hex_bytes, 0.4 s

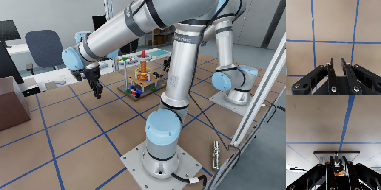R 202 500 1198, -54 71 -46, 65 0 -76, 32. L -257 421 655, 0 100 0, -65 0 76, 27. Camera 579, -1 54 84, 100 1 0

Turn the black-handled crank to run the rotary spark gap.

8007F58BF800800800A59800800800800800800B01
